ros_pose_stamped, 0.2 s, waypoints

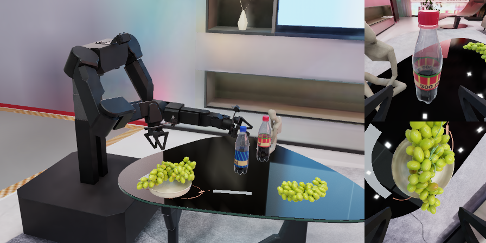R 340 -175 185, 27 -17 -95, 67 -68 31, 94. L 651 234 151, 97 5 -22, 5 -100 0, 92. Camera 996 -1664 893, -32 88 -34, 94 35 0
right_pose: {position: {x: 0.3402, y: -0.1753, z: 0.1855}, orientation: {x: 0.911, y: 0.380, z: 0.093, w: 0.132}}
right_gripper: {position: 0.0937}
left_pose: {position: {x: 0.6505, y: 0.2337, z: 0.1510}, orientation: {x: -0.781, y: -0.017, z: -0.625, w: 0.017}}
left_gripper: {position: 0.0915}

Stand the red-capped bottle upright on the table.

right_pose: {position: {x: 0.3401, y: -0.1754, z: 0.1853}, orientation: {x: 0.911, y: 0.380, z: 0.093, w: 0.132}}
right_gripper: {position: 0.0947}
left_pose: {position: {x: 0.6850, y: 0.2314, z: 0.1353}, orientation: {x: -0.787, y: -0.015, z: -0.616, w: 0.015}}
left_gripper: {position: 0.0913}
